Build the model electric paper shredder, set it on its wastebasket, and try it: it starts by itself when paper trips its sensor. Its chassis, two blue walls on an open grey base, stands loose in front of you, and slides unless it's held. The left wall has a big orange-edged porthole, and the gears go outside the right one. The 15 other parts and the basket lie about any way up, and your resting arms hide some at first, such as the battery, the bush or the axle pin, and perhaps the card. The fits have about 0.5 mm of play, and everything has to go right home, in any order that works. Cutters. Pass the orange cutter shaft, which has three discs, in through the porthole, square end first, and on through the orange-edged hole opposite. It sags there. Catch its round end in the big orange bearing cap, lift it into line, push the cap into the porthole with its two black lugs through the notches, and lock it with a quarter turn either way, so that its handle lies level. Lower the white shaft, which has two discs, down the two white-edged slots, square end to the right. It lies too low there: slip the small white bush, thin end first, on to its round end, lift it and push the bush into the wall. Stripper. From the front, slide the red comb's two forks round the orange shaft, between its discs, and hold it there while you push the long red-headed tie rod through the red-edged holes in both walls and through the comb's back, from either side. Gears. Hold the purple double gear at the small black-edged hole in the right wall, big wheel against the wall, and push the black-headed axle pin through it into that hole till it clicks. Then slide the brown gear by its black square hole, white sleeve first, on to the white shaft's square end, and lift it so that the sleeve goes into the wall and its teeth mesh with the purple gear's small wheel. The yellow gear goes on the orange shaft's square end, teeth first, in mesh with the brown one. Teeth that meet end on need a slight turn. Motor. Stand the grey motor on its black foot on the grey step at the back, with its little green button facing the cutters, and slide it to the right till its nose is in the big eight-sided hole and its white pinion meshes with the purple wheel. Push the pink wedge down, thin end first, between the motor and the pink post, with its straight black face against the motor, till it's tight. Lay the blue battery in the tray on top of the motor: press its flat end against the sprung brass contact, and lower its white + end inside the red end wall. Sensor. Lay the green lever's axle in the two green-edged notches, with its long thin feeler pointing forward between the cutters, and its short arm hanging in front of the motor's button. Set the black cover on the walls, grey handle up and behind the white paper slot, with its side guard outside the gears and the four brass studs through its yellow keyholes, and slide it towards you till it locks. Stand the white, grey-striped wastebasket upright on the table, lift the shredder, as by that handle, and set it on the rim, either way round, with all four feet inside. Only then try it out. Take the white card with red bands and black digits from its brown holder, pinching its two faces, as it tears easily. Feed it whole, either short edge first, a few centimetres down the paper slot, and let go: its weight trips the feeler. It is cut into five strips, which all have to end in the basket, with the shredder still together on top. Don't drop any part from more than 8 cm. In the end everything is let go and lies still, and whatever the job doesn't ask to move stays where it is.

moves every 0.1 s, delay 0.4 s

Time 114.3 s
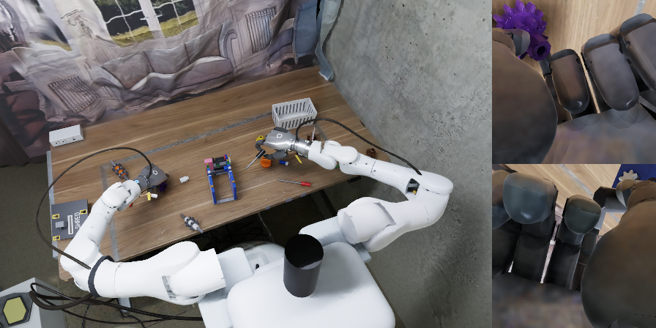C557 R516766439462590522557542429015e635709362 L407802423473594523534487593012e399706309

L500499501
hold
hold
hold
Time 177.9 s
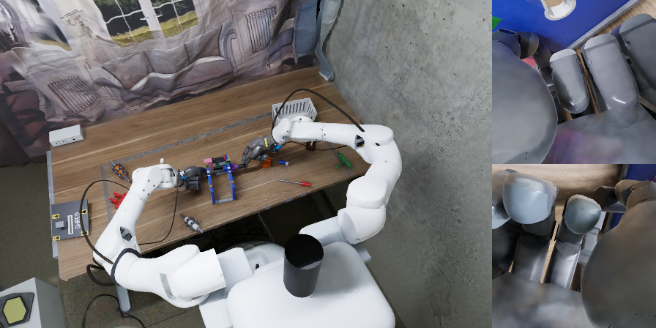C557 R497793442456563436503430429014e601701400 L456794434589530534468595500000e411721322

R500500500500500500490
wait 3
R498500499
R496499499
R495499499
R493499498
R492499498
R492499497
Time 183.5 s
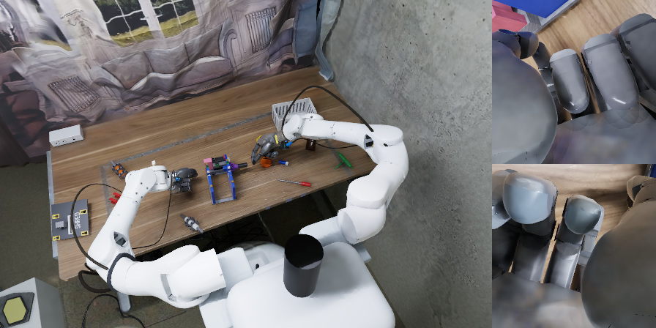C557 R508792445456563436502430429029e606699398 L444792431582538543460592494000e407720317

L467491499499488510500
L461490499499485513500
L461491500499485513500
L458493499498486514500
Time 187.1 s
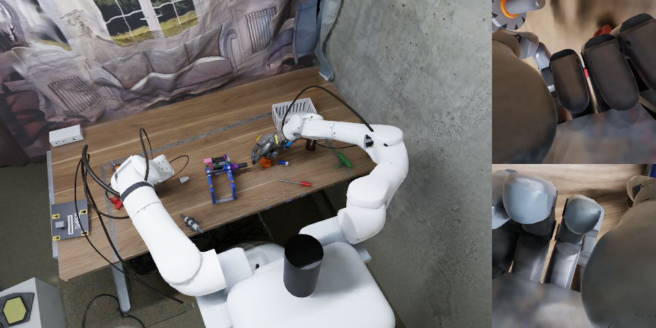C557 R508792445456563436502430429029e606699398 L369796425475573563441540430000e427684359

L499498502
L500498502
L500498502
L500498502
L500499501
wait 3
L504509503500499501534
L507516505500498501534
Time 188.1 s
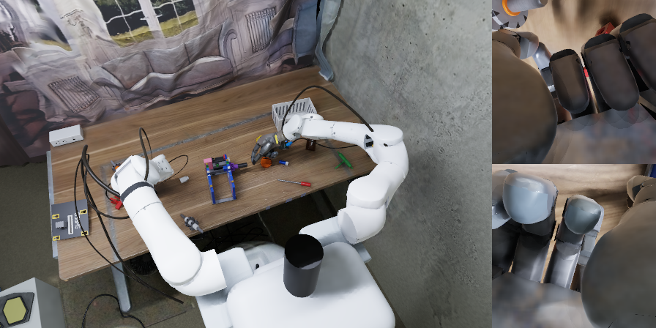C557 R508792445456563436502430429029e606699398 L369795425475573564441540430000e427686359

L508516504499500501523
L506515503
L503513504500500500500
L503513505
L503512504
L502510503
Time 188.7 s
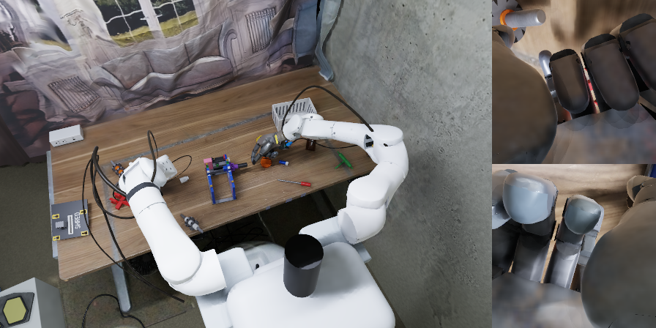C557 R508792445456563436502430429029e606699398 L370800427473572563441540430032e431690360

L500509503
L500508504
L500508504
L501506503
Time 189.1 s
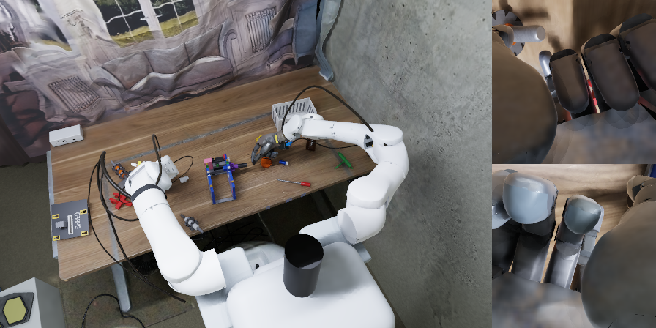C557 R508792445456563436502430429029e606699398 L370803429473572564441540430032e433696360

L502504501
L502503500
L502502500
L501502499
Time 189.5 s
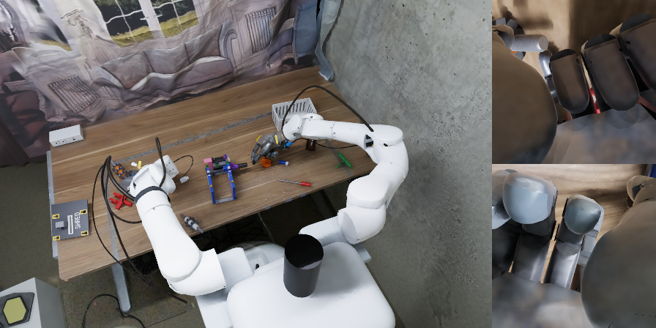C557 R508792445456563436502430429029e606699398 L369805431473572564441540430032e434699360

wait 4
L500500500500499500467
L500500500500499501467
L500500500500500501491
L500499501500500500491
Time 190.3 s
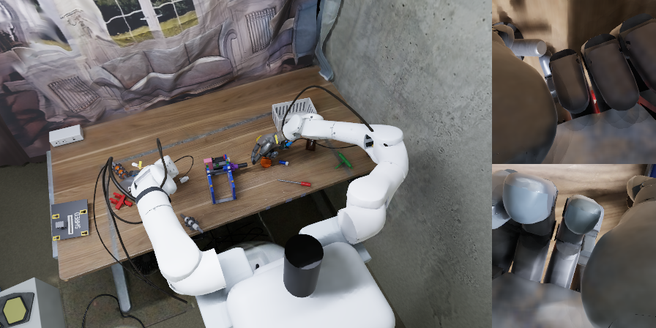C557 R508792445456563436502430429029e606699398 L370806431473572564441540430032e435700360

L500499500500500500491
hold
hold
hold
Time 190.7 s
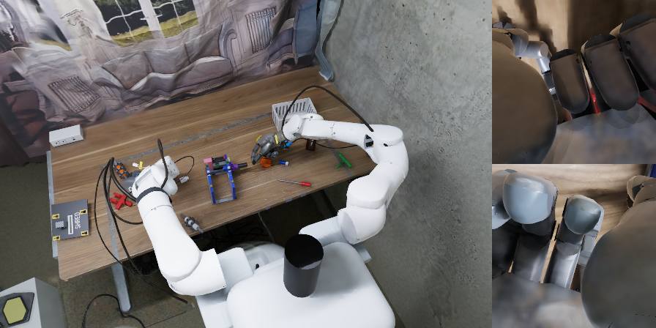C557 R508792445456563436502430429029e606699398 L370806431473572563441540429012e435701360

hold
R492494494501496501540 L499487500
R484487489502492503540 L499474500
R478478485503488504540 L501470500500505500491
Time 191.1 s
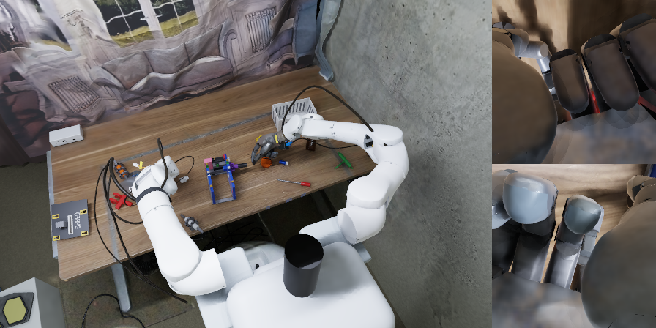C557 R508792445456563436502430429029e606699398 L370806431473572563441540429012e435699360

R478474484503487505528 L503474500500511501491
R483477488503490504516 L504484496500510500491
R485476490503490504505 L505488494500511500491e479476489
R484472489503488504500 L508489494500513500491e478477487
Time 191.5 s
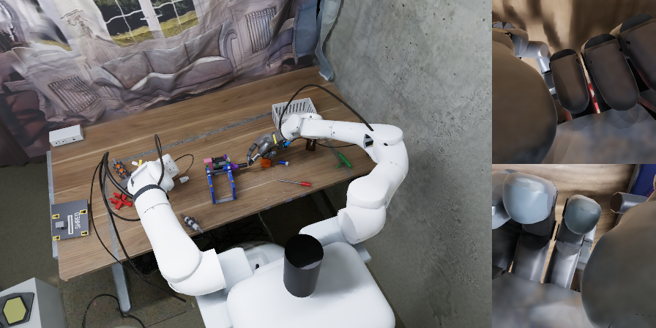C557 R504787442460564434510431428077e606698398 L371800431475572564440540431012e432693360

R484471491503488504500 L508493490499510499491
R483470491503488504500 L509493491499512499491
R484469490504488504500 L510490492500514500491
R485473492504489504500 L508492490500512500491
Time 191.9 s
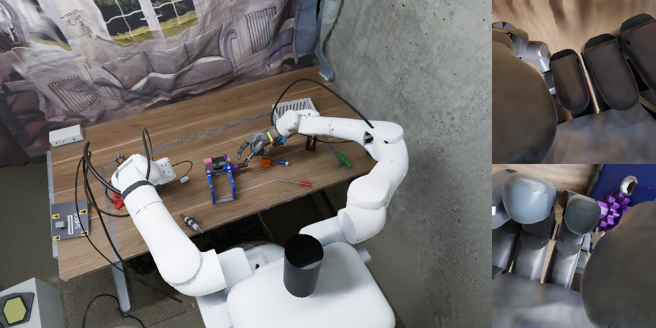C557 R498778437467564431525435428092e605695399 L374794430486572568428539443012e426681358

R482482489504487505500 L510491489499514500491
R478491486504485505500 L513490489499517500491
R478509485503487505500 L512489488499516500491e484483483
R481524487502490504500 L509490488500513500491e482487481
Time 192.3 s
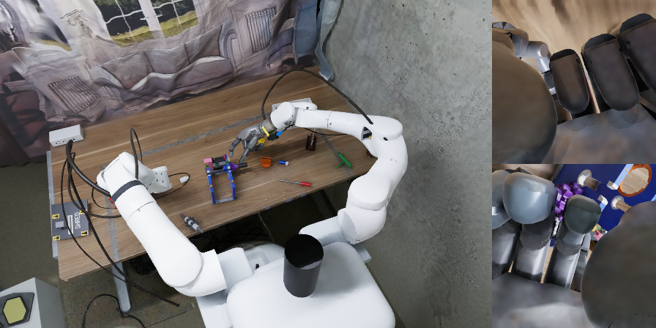C557 R492766433475566429541440431092e602693401 L378792427499573569419539457012e421673354

R485533488501492502500 L507492489500510500491
R492521492500496501500 L511492488499514500491
R497509497e497510499 L516489489500518500491e472492463
R500502501e500506498 L513488485500517499491e468495453
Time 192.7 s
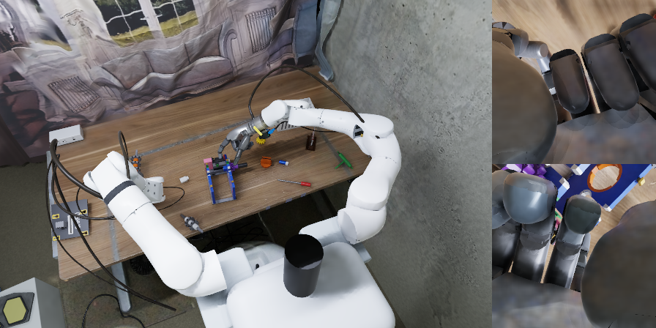C557 R483767427484568429557447437092e597695403 L384788424514573566411539477012e416667349

L510489484500515499491
L513487488500516499491
L514487488500517499491e479500451
L514488488500516499491e481504450
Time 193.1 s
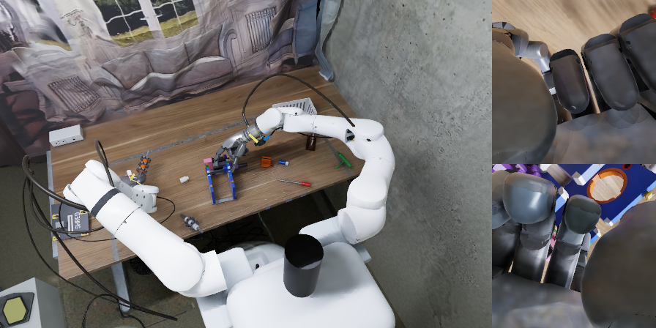C557 R481773425486568428560448439093e593699403 L391785420530575559407537500012e408664338

L514488490501515498491
L516488492501517498491
L516490491500518499491e492508461
L514493490500517500491e494510466
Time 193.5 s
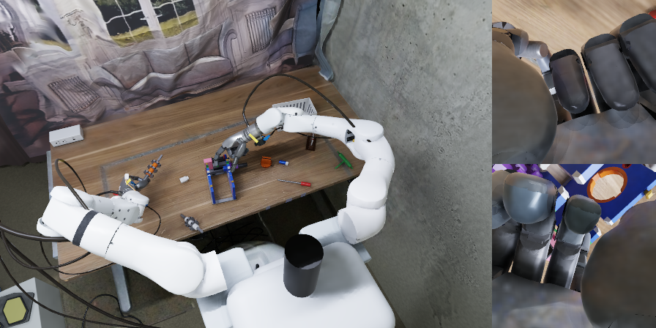C557 R481773425486568428560448439093e593700403 L398782415545576548411538524012e400663321

L514493493501516499491
L516497494501517499491
L516503493500518500491e498512491
L518512492500518500491e498518495
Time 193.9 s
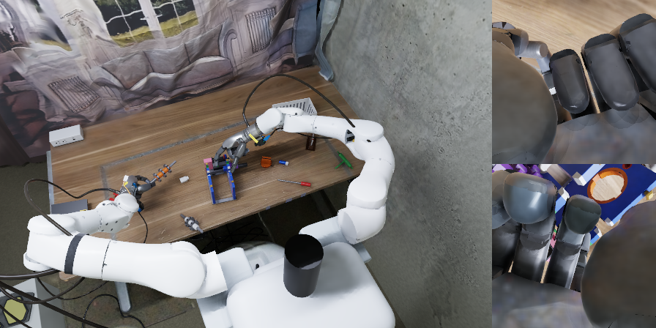C557 R481773425486568428560448439093e593700403 L407779410557575533421539547012e397666308

L518516493500517499491
L520524493499518499491
L521531493499519500491e500526519
L515524495499512500491e500523509
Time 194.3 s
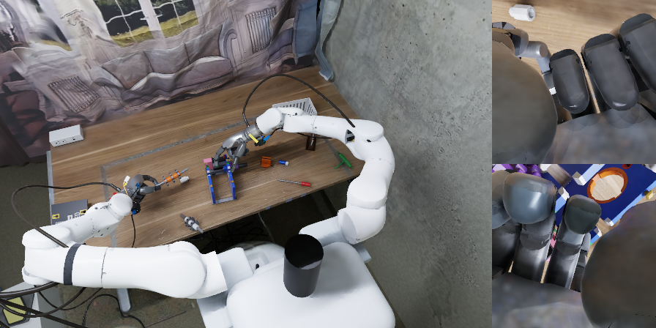C557 R481773425486568428560448439093e593700403 L416780407564575515439539569012e396670305

L516522497499507499491
L520520499499508500491
L522517501499508500491
L520509503500505500491
